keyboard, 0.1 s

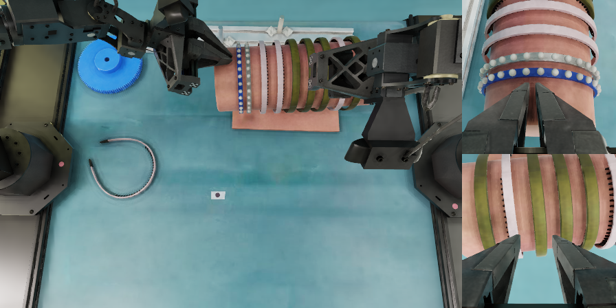R 163 445 238, -9 93 36, -100 -10 -1, 26. L -21 479 301, 84 53 5, 5 1 -100, 0. Camera 690, -2 96 26, 100 2 0

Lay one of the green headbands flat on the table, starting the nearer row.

R> d8 r2 w5 q1 l1 L> r1
